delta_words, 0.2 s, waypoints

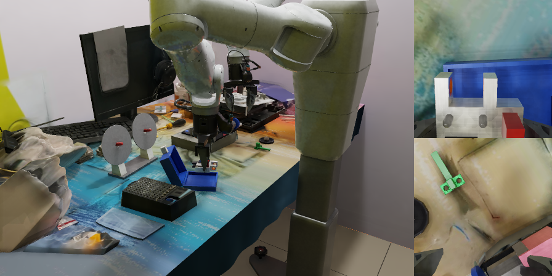R 118 384 1279, 6 98 -17, -95 0 -33, 59. L -8 467 987, 0 100 0, -15 0 -99, 52. Camera 522, 0 36 93, 100 1 0

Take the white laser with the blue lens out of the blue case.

R right 0 tipaway 0 open 1 L right 29 down 5 away 41 cw 8 close 41
